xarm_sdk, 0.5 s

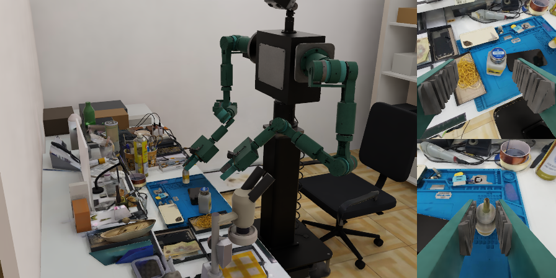R 408 -92 101, 76 3 -65, 3 -100 -1, 21. L 346 233 198, 66 -25 -71, -35 -94 0, 60. Camera 937 1680 915, -32 -88 -34, -94 34 0
right.set_servo_cartesian([407.8, -91.7, 101.0, -179.2, -49.5, 1.4])
right.set_gripper_position(220)
left.set_servo_cartesian([346.5, 232.7, 197.7, 179.7, -45.0, -20.4])
left.set_gripper_position(633)

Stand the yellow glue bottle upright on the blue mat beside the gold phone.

right.set_servo_cartesian([408.4, -91.6, 89.5, -179.5, -49.9, 1.4])
right.set_gripper_position(141)
left.set_servo_cartesian([346.4, 232.6, 197.7, 179.7, -45.0, -20.4])
left.set_gripper_position(641)
